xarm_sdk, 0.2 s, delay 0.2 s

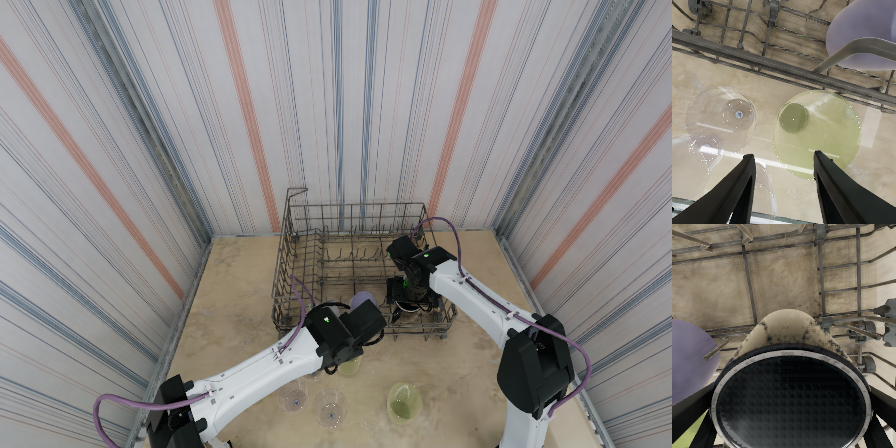R 376 -138 140, 23 -3 -97, -13 -99 0, 83. L 232 65 183, 37 4 -93, 31 -95 8, 38. Camera -57 44 898, 70 2 -72, -1 -100 -3
right.set_servo_cartesian([376.2, -138.1, 140.2, 180.0, -13.6, -7.5])
right.set_gripper_position(779)
left.set_servo_cartesian([232.3, 64.5, 182.7, 174.8, -21.4, 19.8])
left.set_gripper_position(355)

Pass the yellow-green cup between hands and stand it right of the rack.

right.set_servo_cartesian([379.1, -135.1, 137.4, 181.6, -15.6, -8.5])
right.set_gripper_position(395)
left.set_servo_cartesian([227.7, 65.3, 153.6, 177.5, -9.9, 30.0])
left.set_gripper_position(358)
